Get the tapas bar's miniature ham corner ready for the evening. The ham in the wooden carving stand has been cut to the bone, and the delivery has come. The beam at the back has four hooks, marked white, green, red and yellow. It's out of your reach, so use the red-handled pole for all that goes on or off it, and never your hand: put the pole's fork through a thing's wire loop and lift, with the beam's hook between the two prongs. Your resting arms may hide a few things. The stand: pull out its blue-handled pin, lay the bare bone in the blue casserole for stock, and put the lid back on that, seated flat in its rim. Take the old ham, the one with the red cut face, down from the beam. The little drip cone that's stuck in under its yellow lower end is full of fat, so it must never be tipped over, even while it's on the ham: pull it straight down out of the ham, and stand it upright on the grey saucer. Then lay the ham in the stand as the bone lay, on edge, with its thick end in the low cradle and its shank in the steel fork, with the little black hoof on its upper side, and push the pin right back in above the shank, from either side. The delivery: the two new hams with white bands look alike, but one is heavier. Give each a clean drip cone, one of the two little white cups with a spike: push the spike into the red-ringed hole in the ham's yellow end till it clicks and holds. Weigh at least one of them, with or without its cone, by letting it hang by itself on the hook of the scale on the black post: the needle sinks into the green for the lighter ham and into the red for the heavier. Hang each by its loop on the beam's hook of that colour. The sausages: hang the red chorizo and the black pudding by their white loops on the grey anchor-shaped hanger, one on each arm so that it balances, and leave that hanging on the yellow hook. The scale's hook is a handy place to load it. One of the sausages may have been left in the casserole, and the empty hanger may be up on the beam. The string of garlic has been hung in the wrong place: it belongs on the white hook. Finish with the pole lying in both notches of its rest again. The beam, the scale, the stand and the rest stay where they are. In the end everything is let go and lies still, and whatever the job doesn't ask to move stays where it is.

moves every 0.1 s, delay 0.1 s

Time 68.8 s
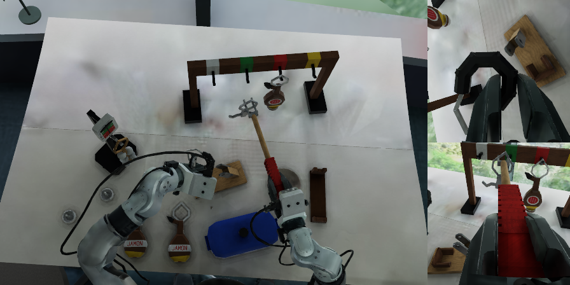C568 R538721314472517594596498529022e572743252 L498737323553575539477558422013e443711269

R515496478499482501490 L501475531519500498490
R517498483499488500490 L502477525516500498490
R519497482499487500490e520491470 L501474525518500498490
R522496479498484500490e521488466 L503470528521501498490
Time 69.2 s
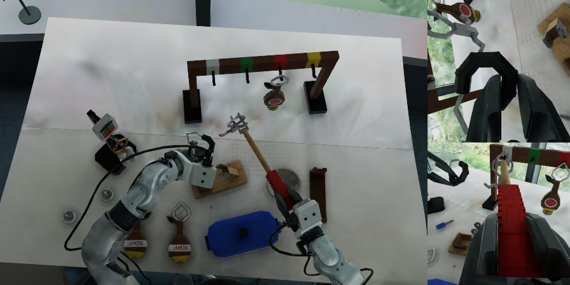C568 R541719305452516586587499549022e579742244 L498731332554565553479571433013e445711271

R519496485499489500490 L503476522516501499490
R519491484501488502490 L502475521517501499490
R522494479500485501490 L502471523520501500490
R528495474499482500490 L504466524524502500490
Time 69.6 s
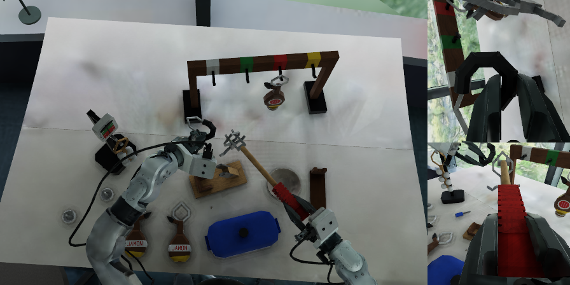C568 R545717298436517575576499565022e583738235 L498724341556553564480584449013e447711272

R529491474500481500490 L504465523525503501490
R526492476500483500490 L504467519525504501490
R524494480499485500490 L505469517525504502490e509502506
R516498488499492500490 L507472512524505503490
